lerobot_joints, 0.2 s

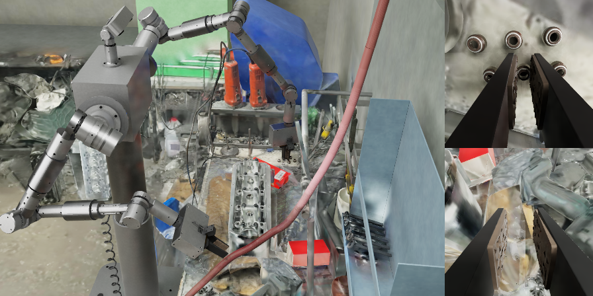R joints 61 -105 -69 -132 32 54 -10, 372 -437 157, 78 2 -62, 0 -100 -2, 19. L joints -28 86 85 -79 -29 -39 -102, 566 266 19, 0 0 -100, -92 -40 0, 9. Camera 487 -1560 1301, -9 82 -56, 99 10 0
{"right_j1.pos": 60.5, "right_j2.pos": -104.6, "right_j3.pos": -68.8, "right_j4.pos": -132.4, "right_j5.pos": 32.2, "right_j6.pos": 53.5, "right_j7.pos": -9.8, "right_grip.pos": 25, "left_j1.pos": -28.1, "left_j2.pos": 86.4, "left_j3.pos": 85.1, "left_j4.pos": -78.6, "left_j5.pos": -28.9, "left_j6.pos": -38.6, "left_j7.pos": -102.2, "left_grip.pos": 12}

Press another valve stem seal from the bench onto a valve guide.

{"right_j1.pos": 60.5, "right_j2.pos": -104.6, "right_j3.pos": -68.8, "right_j4.pos": -132.4, "right_j5.pos": 32.2, "right_j6.pos": 53.5, "right_j7.pos": -9.8, "right_grip.pos": 25, "left_j1.pos": -28.5, "left_j2.pos": 86.2, "left_j3.pos": 85.2, "left_j4.pos": -78.8, "left_j5.pos": -28.7, "left_j6.pos": -38.8, "left_j7.pos": -102.1, "left_grip.pos": 8}
